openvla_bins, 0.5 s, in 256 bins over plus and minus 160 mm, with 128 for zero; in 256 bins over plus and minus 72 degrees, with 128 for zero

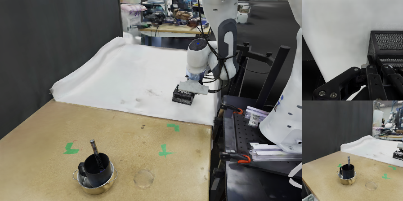R 231 -30 1000, 13 57 81, -93 -21 30, 7. Camera 622, 0 -81 -59

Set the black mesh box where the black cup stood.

128 110 114 128 128 128 0
